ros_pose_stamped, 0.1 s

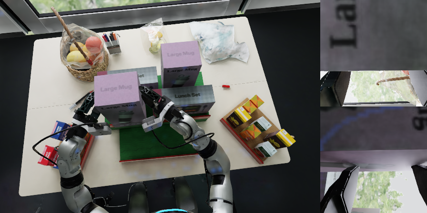R 420 47 336, 68 73 -4, 4 2 100, 62. L 415 187 336, 87 -49 -3, -4 -1 -100, 62. Camera 177 5 926, 31 -1 -95, -9 -100 -1
right_pose: {position: {x: 0.4196, y: 0.0468, z: 0.3358}, orientation: {x: 0.268, y: 0.669, z: 0.647, w: 0.249}}
right_gripper: {position: 0.0623}
left_pose: {position: {x: 0.4149, y: 0.1874, z: 0.3359}, orientation: {x: -0.373, y: 0.615, z: -0.604, w: 0.343}}
left_gripper: {position: 0.0622}

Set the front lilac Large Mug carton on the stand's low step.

right_pose: {position: {x: 0.3672, y: 0.0651, z: 0.3449}, orientation: {x: 0.222, y: 0.678, z: 0.666, w: 0.220}}
right_gripper: {position: 0.0618}
left_pose: {position: {x: 0.3717, y: 0.1640, z: 0.3456}, orientation: {x: -0.323, y: 0.630, z: -0.628, w: 0.323}}
left_gripper: {position: 0.0617}
